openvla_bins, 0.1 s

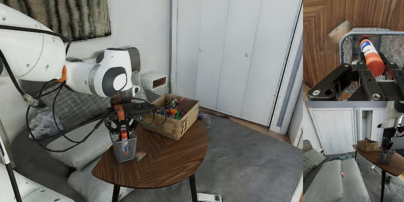R -109 144 777, 1 90 44, -94 16 -30, 26. Camera 564, -3 -89 -45

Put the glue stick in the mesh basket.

128 130 129 128 128 128 0
